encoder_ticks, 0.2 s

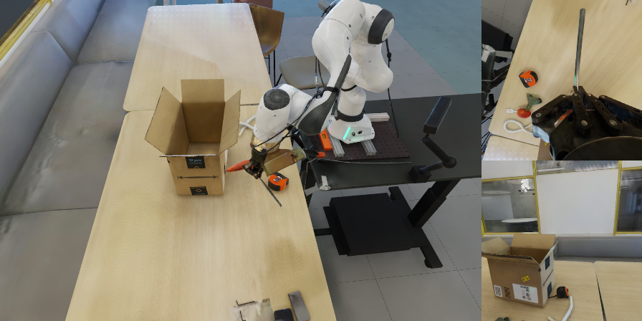R joints 41 19 4 -100 -10 119 110, 482 438 294, 9 -7 -99, 86 50 4, 9. Camera 578 1097 1104, -4 -67 -74, -100 6 0
2519,2267,2090,913,1935,3407,3295,9

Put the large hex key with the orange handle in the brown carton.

2502,2210,2066,952,1953,3307,3277,0
